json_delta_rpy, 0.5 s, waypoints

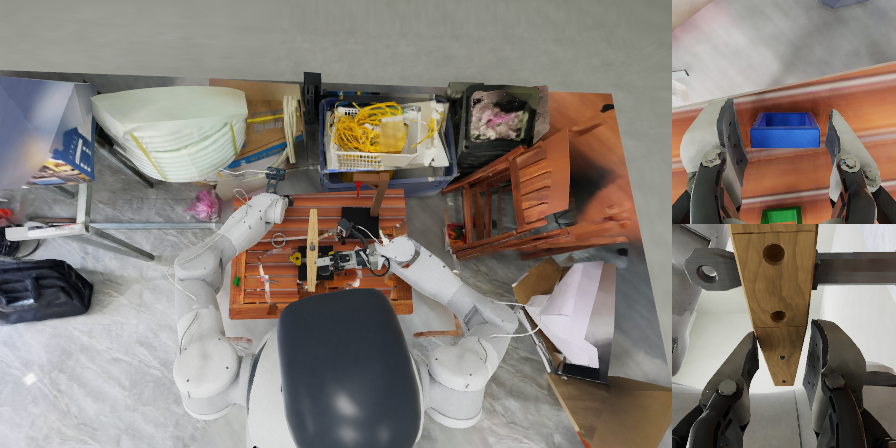R 294 60 229, -16 99 0, 0 0 -100, 31. L 580 217 20, 50 -4 -87, -8 -100 0, 57. Camera 73 3 1325, 30 1 -95, 4 -100 0

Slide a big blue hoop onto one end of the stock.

{"right": {"grip": 0.11}, "left": {"position": {"x": -1.0, "y": -0.7, "z": -0.4}, "rotation": {"roll": 0.0, "pitch": 0.0, "yaw": -0.5}, "grip": 0.18}}
